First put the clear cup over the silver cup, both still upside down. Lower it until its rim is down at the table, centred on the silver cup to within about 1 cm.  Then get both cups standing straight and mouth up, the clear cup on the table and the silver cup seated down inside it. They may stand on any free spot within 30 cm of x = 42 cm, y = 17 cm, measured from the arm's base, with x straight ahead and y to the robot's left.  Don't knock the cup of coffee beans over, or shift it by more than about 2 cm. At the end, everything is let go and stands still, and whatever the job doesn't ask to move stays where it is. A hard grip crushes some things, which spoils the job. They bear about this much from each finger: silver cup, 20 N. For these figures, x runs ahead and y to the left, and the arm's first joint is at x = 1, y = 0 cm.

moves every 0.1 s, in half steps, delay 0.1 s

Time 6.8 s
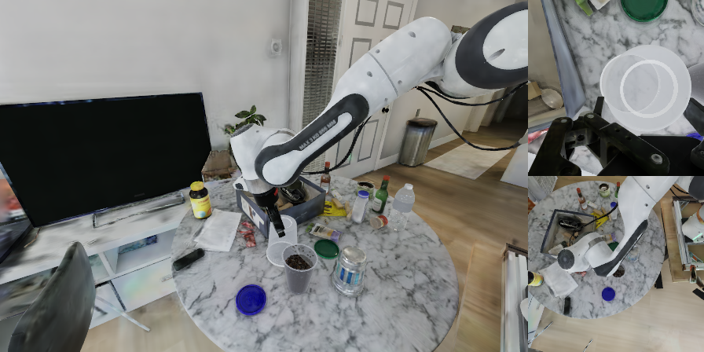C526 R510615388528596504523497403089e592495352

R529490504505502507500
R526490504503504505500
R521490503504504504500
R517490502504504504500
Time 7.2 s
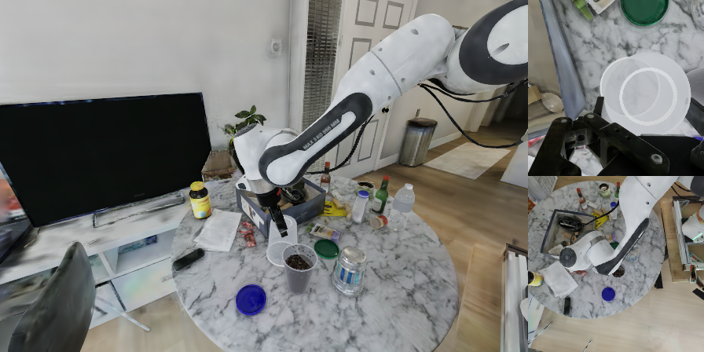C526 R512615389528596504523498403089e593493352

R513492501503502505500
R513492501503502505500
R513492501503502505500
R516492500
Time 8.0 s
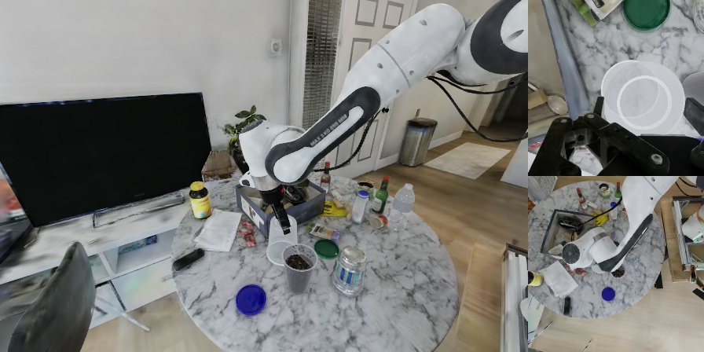C526 R514613389526597506523500403089e596490351

R497504497
R496502499
R494502500500502500460
R494502500500502500460
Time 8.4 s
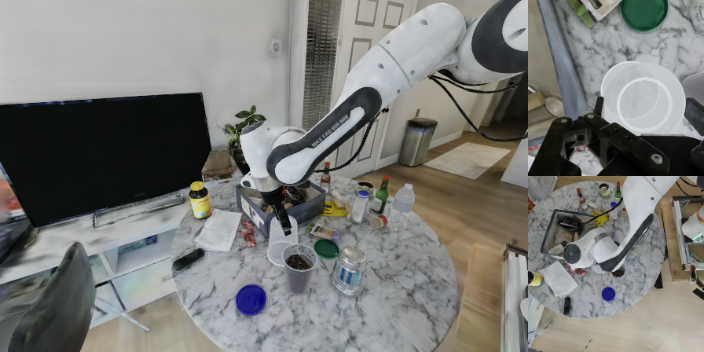C526 R514613389526596506522500402086e596489351

R494502500500502500460
R494502500500500500460
R494502500500500500460
R494502500
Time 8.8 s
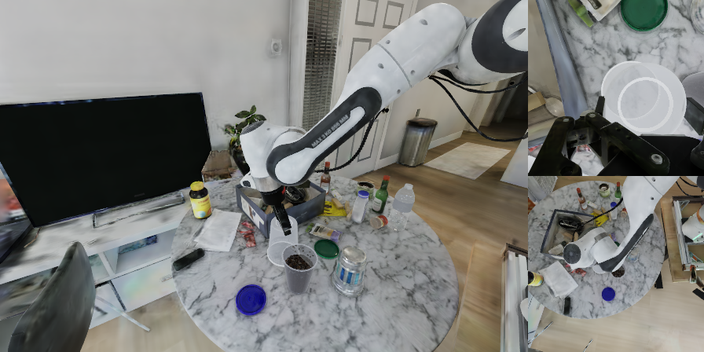C526 R514613389526597506522500402086e596489351

R494502500
R494502500
R494502500
R497476500
R499448501
R501408501499490499490
R510372498498478496490
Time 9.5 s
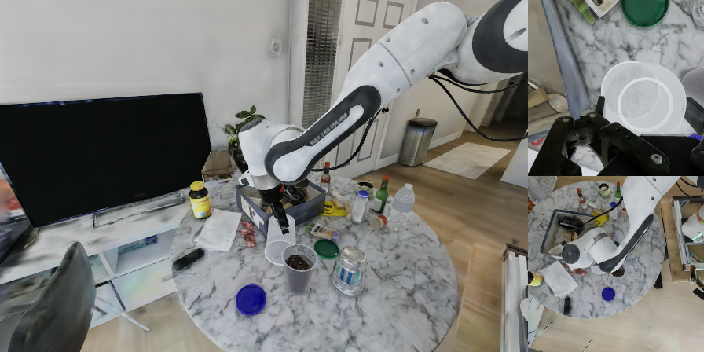C526 R512610390524597506521501402086e597488350

R514346493498466496490
R518334489498460496490
R530338484497456495490
R544348480497452495490
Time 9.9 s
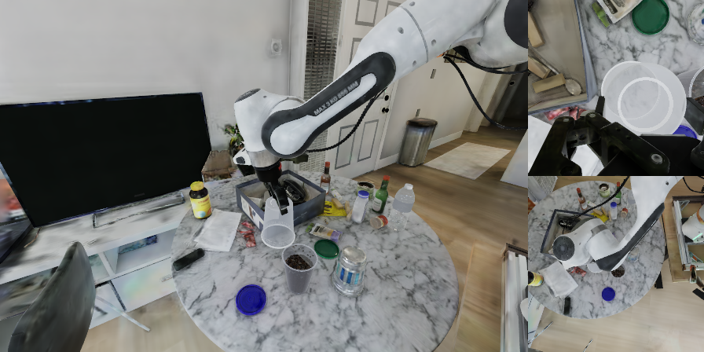C526 R510588390522597511536502407086e601480346

R570388469497452495490
R595424456497454495490
R603454453498460493490
R610476448498462496490
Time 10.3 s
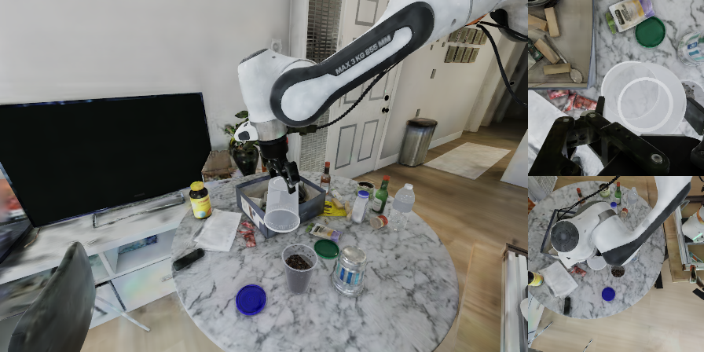C526 R516574386521597515554501416086e610471340

R610488445500462497490
R613494445499464499490
R617494443501464499490
R617492443501464499490
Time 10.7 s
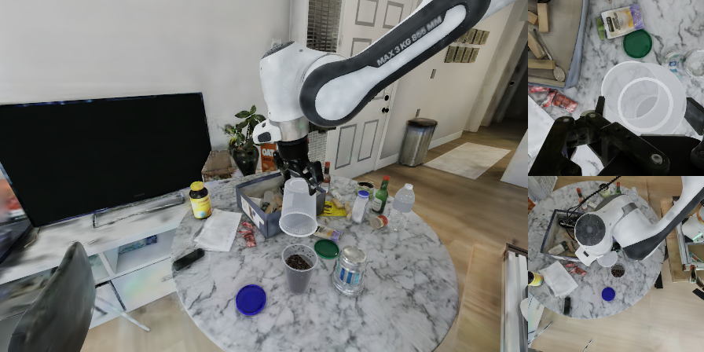C526 R527573378520597516567499425086e620463332

R616492445503464500490
R616492445503464500490
R616492445503462500490
R614492446504464501490
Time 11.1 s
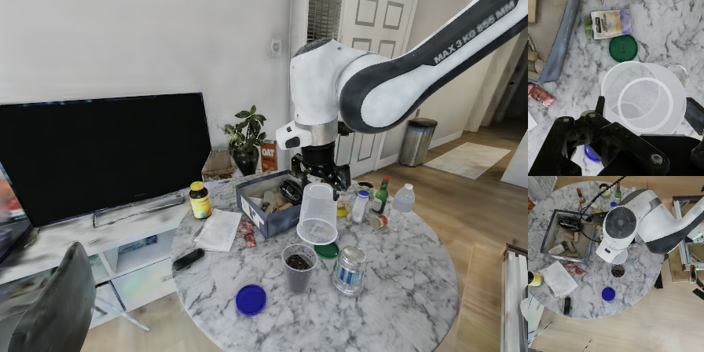C526 R540573370517597518577498436086e630457322

R612494449504464501490
R605498451504466501490
R594500457504470501490
R581500465504474501490
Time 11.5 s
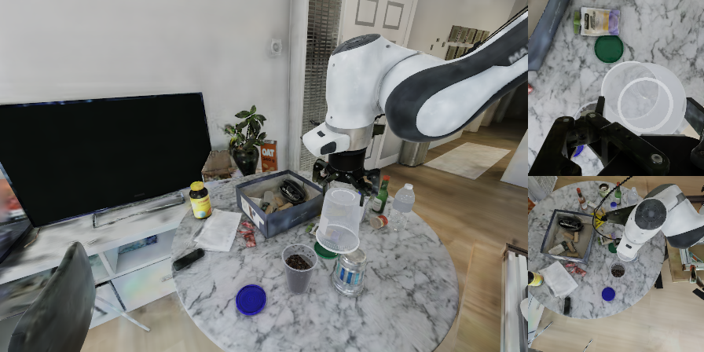C526 R551573363514597520585499447086e641454312

R564500476504478501490
R547508486504484501490
R536514492503486500490
R528520495503488500490
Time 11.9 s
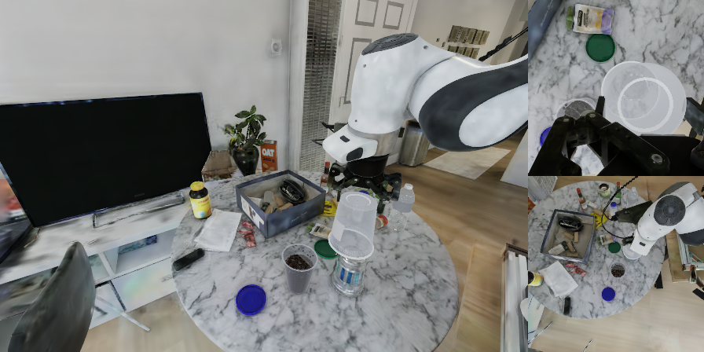C526 R557574360512597522588500453086e647453307

R524522497501490499490
R523520499503490500490
R520520499503490500490
R518520500503490500490
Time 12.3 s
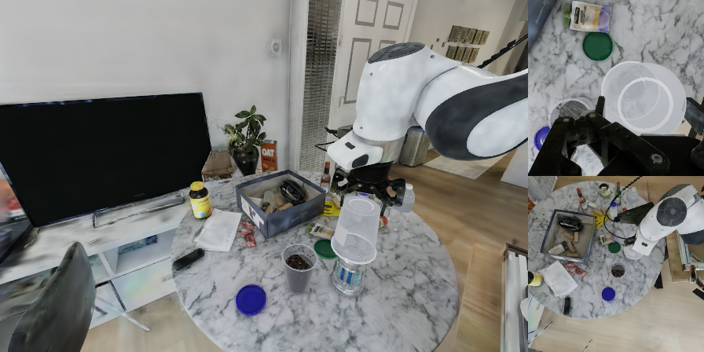C526 R559577359511597522588500453086e647453306

R517516502503490497490
R516510503503490497490
R513506503504492498490
R510504504504492498490
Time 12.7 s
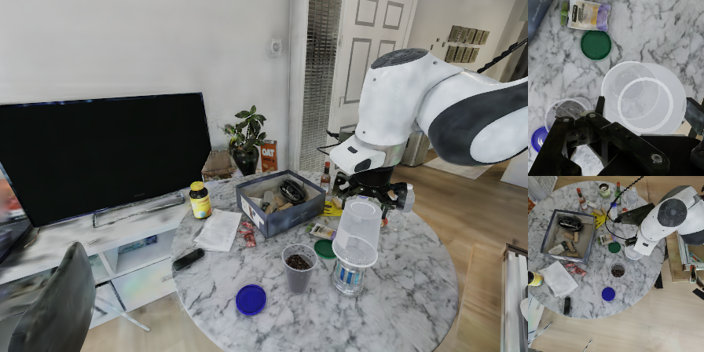C526 R560579359511597522589500454086e647453306

R512504505504492498490
R512504505504492498490
R512504505504492498490
R509500505504494498490
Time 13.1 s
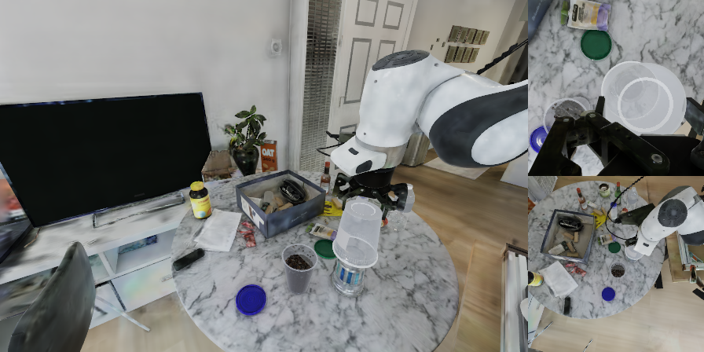C526 R560580359511597522590500456086e647454306

R506498505
R503494503
R502494504
R502496504
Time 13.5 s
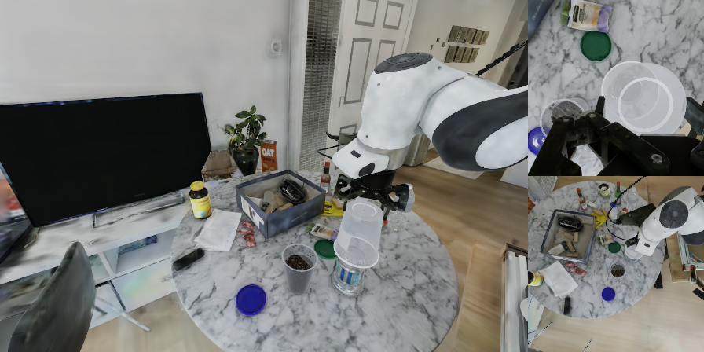C526 R561580359511597524590500457086e647454306

R501498501
hold
hold
hold
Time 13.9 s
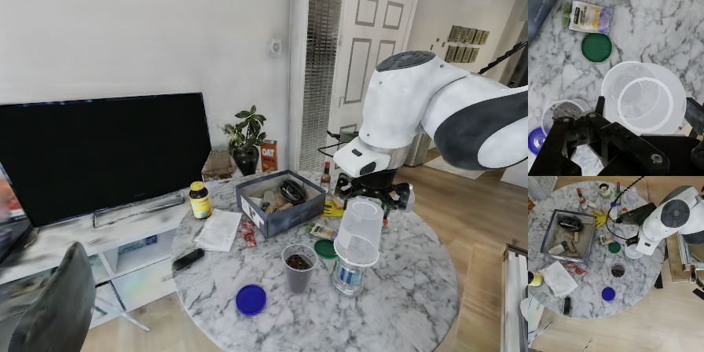C526 R561579359511596524590500457086e647454305

hold
R497528500
R496554502
R494582500
R493604499
R491592495496504499490
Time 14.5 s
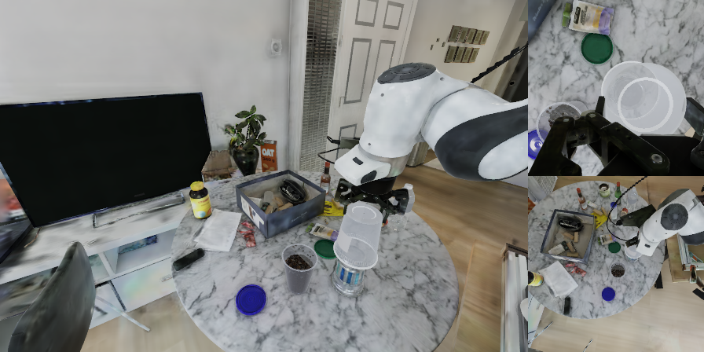C526 R562586360511596526591501459086e644454308

R490594494494506500490
R487590494494506500490
R486580495496506502490
R487576494496506502490
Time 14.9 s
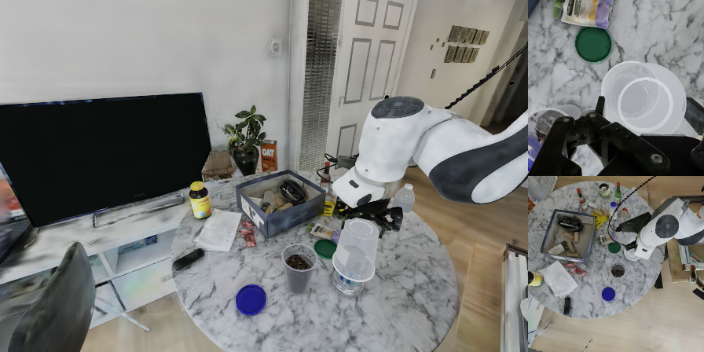C526 R562598360511596525592500460086e636455316

R487568494496506502490
R486560495497506500490
R484552497497508500490
R483540498499508501490
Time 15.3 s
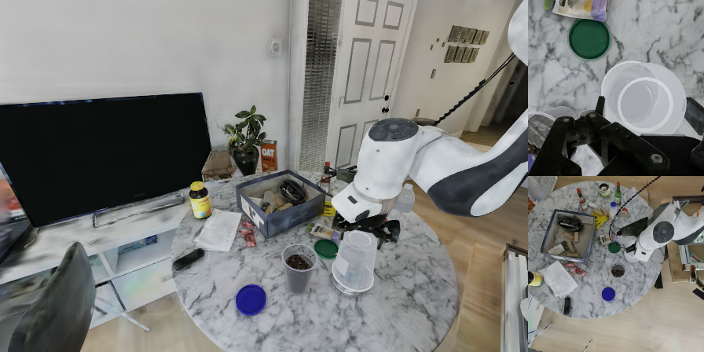C526 R563606359511596525592500460086e631456322

R482534500499508501490
R485532502499506501490
R486532504499506501490
R487534502497506503490
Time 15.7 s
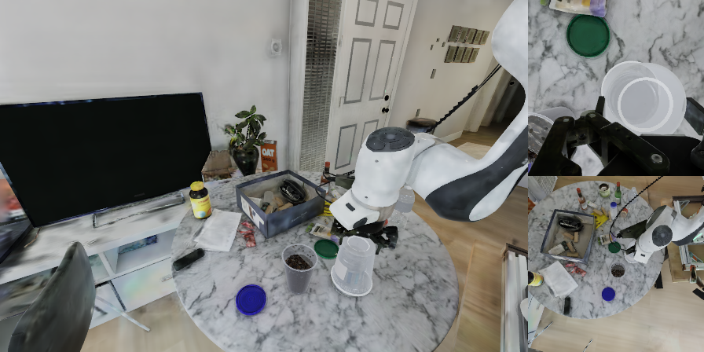C526 R562609359511596525592500460086e629458325

R487534502496508502490
R489530504497508500490
R488524505497506500490
R488520505499506501490
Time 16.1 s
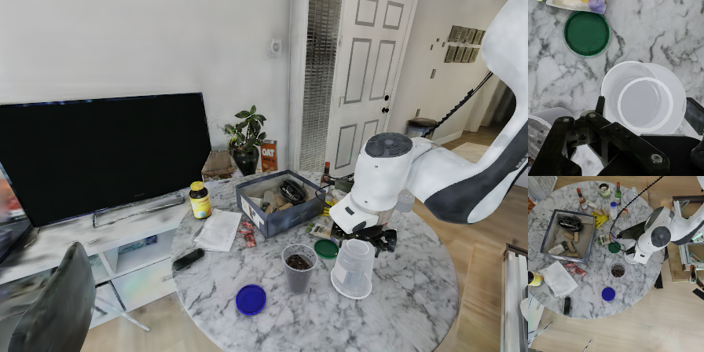C526 R562611359511596524591499460086e627458327

R489516504499506501490
R489514504499506501490
R489514504499506501490
R490514502
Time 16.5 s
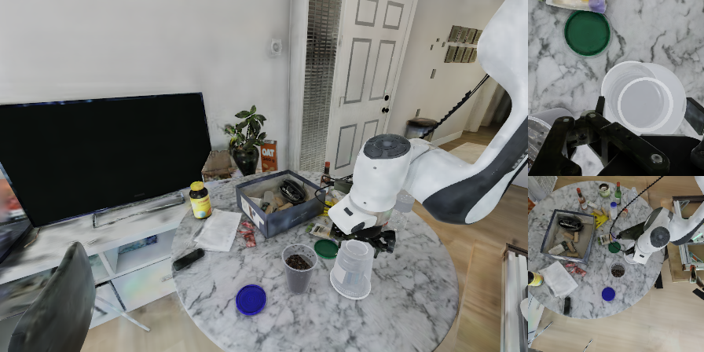C526 R561612359511596524591500459086e626459329

R493510499
R494506498
R497502497
hold
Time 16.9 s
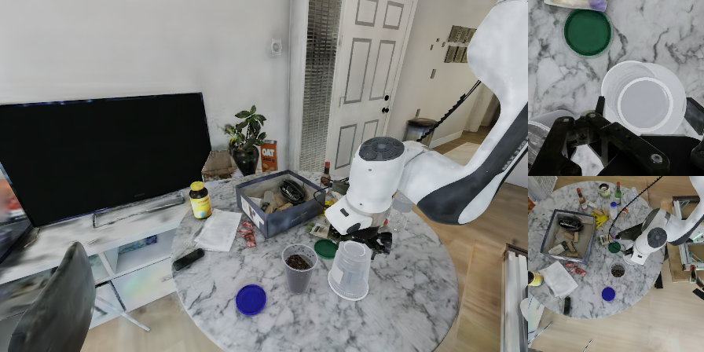C526 R560613360511597523590500457086e625460330

hold
hold
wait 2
R499494492510500495490
R495488482518500492490
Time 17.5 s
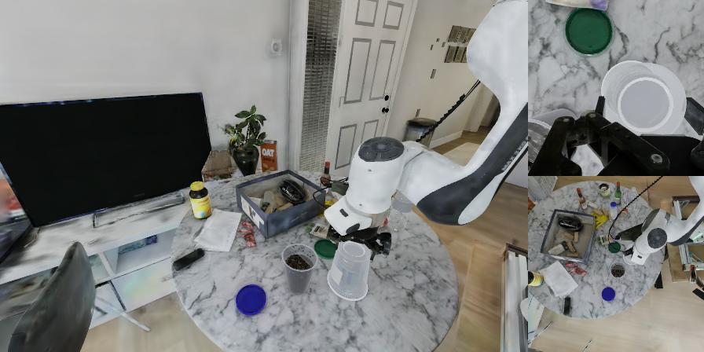C526 R560613359511597524590500457086e624460330

R490482469529500485490
R483478459538502481490
R479480452544502477490
R473482449547502477490
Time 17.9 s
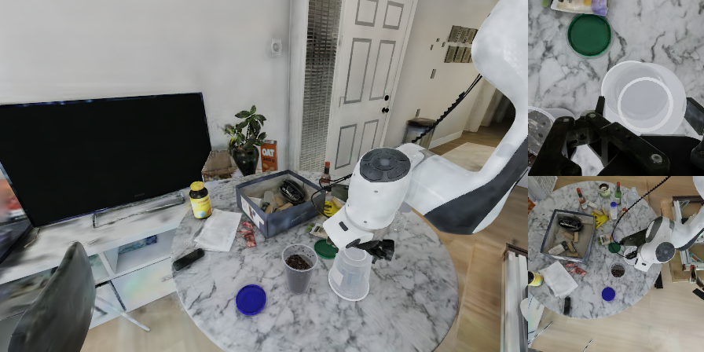C526 R559611354518590539591500458086e620461327

R470488452548502476490
R470496455548502476490
R469504457547502474490
R470510455545504476490
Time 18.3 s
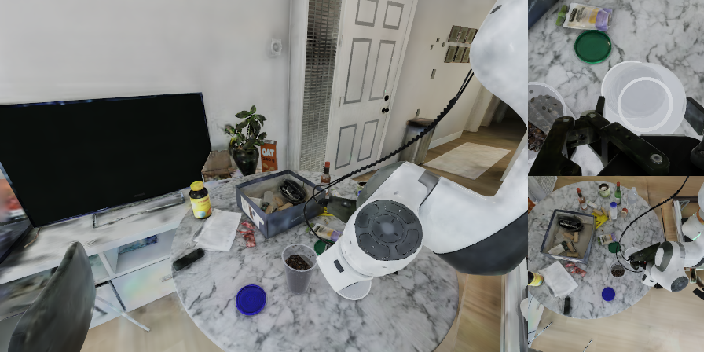C526 R555609346527575560591501458086e610466324

R467518450542504476490
R465524443541504478490
R464536438529504483490
R464544436519504488490
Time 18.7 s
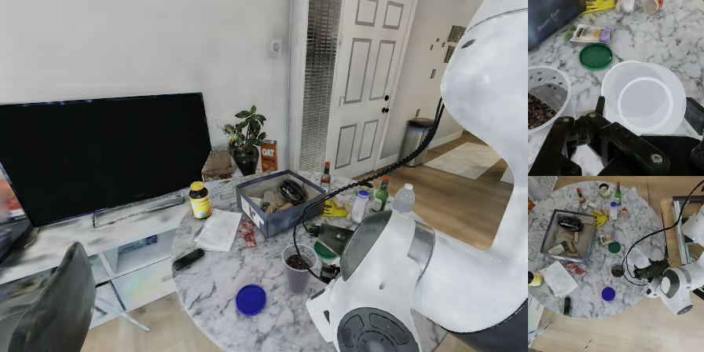C526 R551611338533559574591501459086e596476321

R465550440511504491490
R467562441504504496490
R471574445500506497490
R476582449498506496490
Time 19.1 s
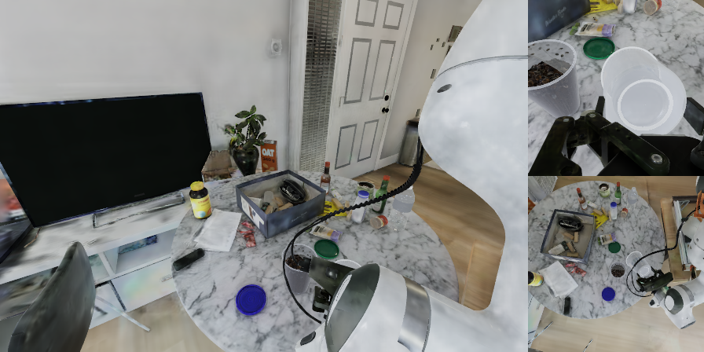C526 R546616328533555577591502459086e586486317

R483584459500506494490
R485582465500506494490
R490576472500504494490
R491568476501504496490
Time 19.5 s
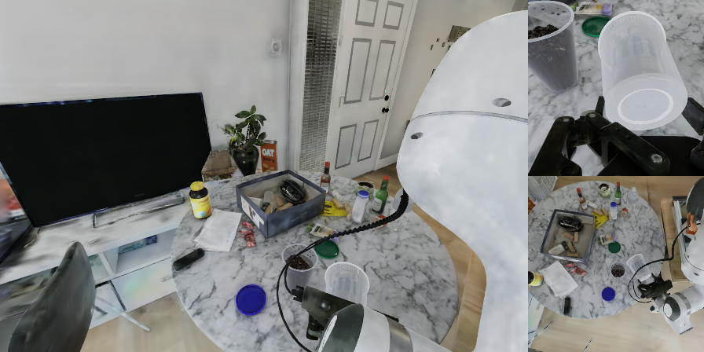C526 R543628323534555576591501459086e580495314

R493546483501504496490
R496526489
R500510494
hold
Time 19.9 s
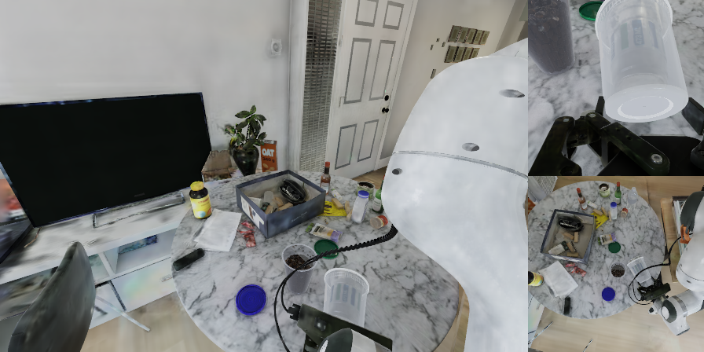C526 R542634321534555576591501458086e577502313

R501494499501502496514
R504494498
R504494498
R505494497
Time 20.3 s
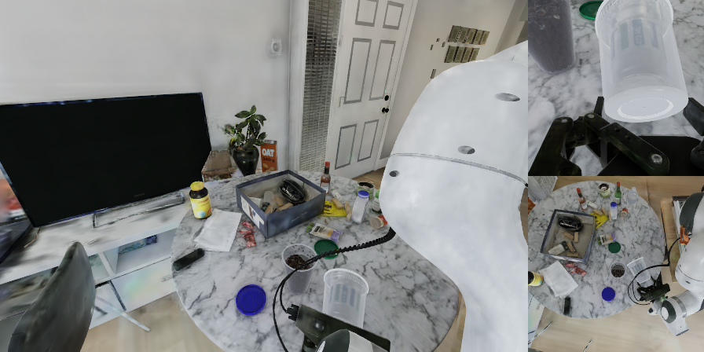C526 R542634321535555576591501458088e577502313

R504496496
R505498494
R505498494
R504500496
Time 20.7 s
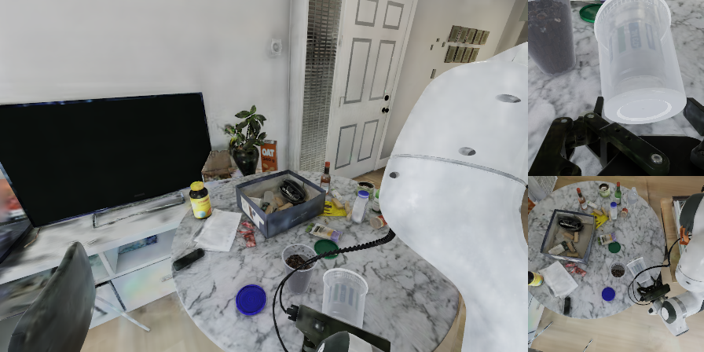C526 R542634321535554577591501458088e577502313

R503500497
hold
R501480499489500504500
R500460497482500508500
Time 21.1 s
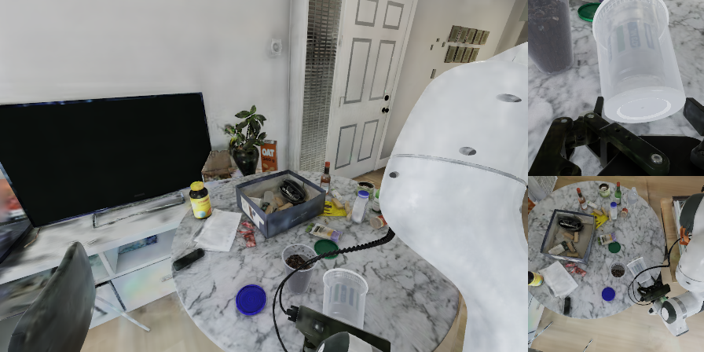C526 R542634320536554576590500457088e577501314

R499454499468500515500
R500450503459500522500
R506456508453500526500
R515460510451498526500
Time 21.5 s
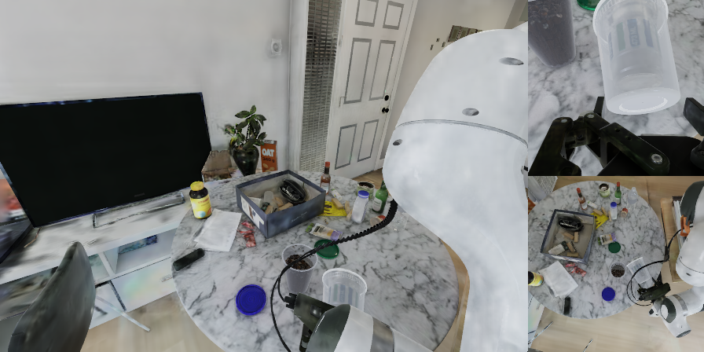C526 R539630318533568565590499456088e582494320

R519468509451498526500
R522472506452498527500
R521476503452498527500
R523478501452496527500
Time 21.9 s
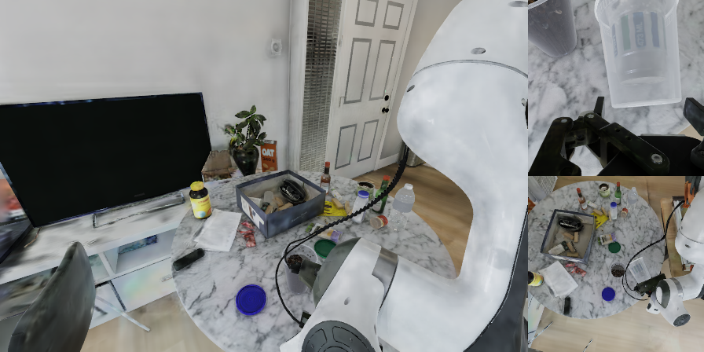C526 R538628319524586545590498456088e592482329

R524480500453496526500
R524480500455498527500
R523480499455498527500
R521480497455498527500
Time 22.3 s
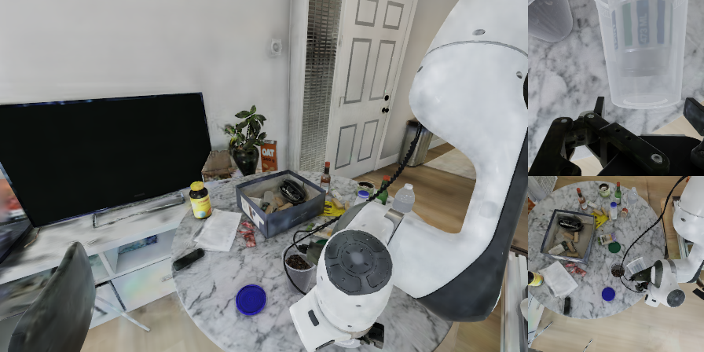C526 R538627318513596523590498456088e600476336

R520480496453498526500
R520480496453498526500
R517480496455498527500
R517482496455498527500
